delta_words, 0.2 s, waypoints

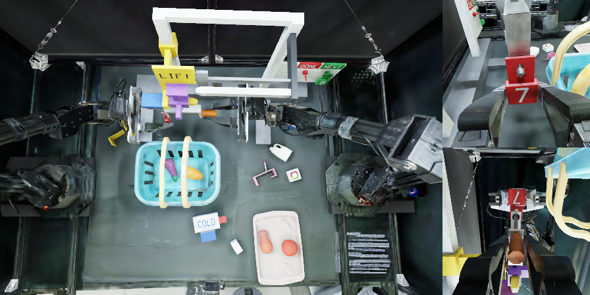R -5 689 188, -100 3 1, -1 2 -100, 15. L -128 730 188, 99 15 -2, -2 1 -100, 33. Camera 899, 3 99 14, 100 -3 0

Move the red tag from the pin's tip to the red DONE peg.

R up 2 near 1 tipaway 0 close 15 L left 4 up 7 away 2 tipaway 0 close 33
